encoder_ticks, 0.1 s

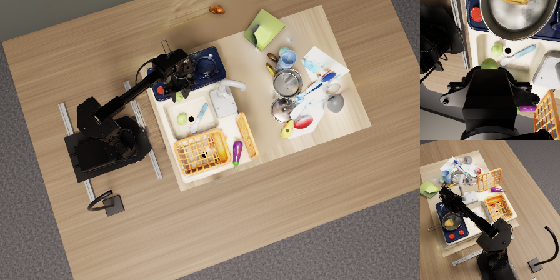R joints 23 0 12 -11 99 -72, 230 62 207, -23 -33 -91, 96 4 -26, 27. Camera 222 -209 1243, 5 11 -99, 95 -32 1
2308,2048,2184,1918,3178,1223,27

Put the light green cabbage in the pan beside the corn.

2394,2102,2117,1894,3221,1274,20
